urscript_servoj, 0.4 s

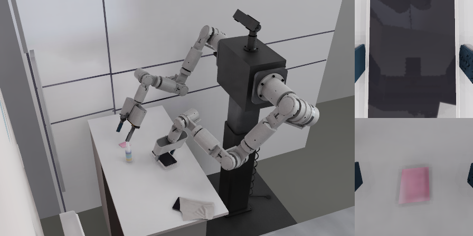R joints -59 95 83 -89 2 91 -5, 586 -197 71, 49 13 -86, 26 -97 0, 93. L joints -121 -103 150 -84 -27 84 11, 423 -11 27, 9 -44 -89, -98 -20 0, 78. Camera 872 1410 1275, -28 -78 -56, -94 34 0
servoj([-1.0218, 1.6660, 1.4490, -1.5609, 0.0380, 1.5934, -0.0959]) # right
rq_move(2) # right
servoj([-2.1048, -1.8047, 2.6151, -1.4602, -0.4631, 1.4575, 0.2000]) # left
rq_move(43) # left

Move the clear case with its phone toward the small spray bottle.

rq_move(1) # right
servoj([-2.1424, -1.8306, 2.6125, -1.3727, -0.5241, 1.4287, 0.3050]) # left
rq_move(153) # left
